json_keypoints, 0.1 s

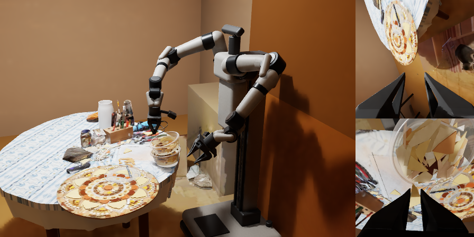R 431 27 167, 2 -2 -100, 33 94 -1, 20. L 377 401 181, 64 -30 -71, -64 30 -70, 40. Camera 922 1696 870, -33 -88 -34, -94 35 0
{"right": {"points": [428.3, 29.2, 287.4, 424.6, 8.0, 167.6, 438.0, 46.0, 167.2]}, "left": {"points": [299.9, 436.3, 266.3, 357.3, 409.9, 160.0, 395.8, 391.8, 202.2]}}

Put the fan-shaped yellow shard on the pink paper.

{"right": {"points": [434.9, 6.5, 279.7, 437.2, -7.0, 159.7, 442.5, 19.9, 159.9]}, "left": {"points": [299.8, 436.3, 266.2, 357.3, 409.9, 159.9, 396.0, 391.7, 202.3]}}
